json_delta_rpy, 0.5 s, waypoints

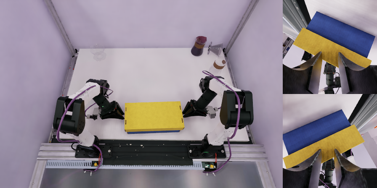R 185 -202 82, -40 44 -80, -90 -5 43, 23. L 174 157 88, -38 -43 -82, 89 6 -44, 30. Camera -179 25 966, 49 2 -87, 1 -100 -2

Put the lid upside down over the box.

{"right": {"position": {"x": -2.8, "y": 15.6, "z": 14.0}, "rotation": {"roll": 3.4, "pitch": 10.5, "yaw": -2.5}}, "left": {"position": {"x": 3.9, "y": -15.4, "z": 7.6}, "rotation": {"roll": -6.4, "pitch": 7.9, "yaw": 1.4}}}
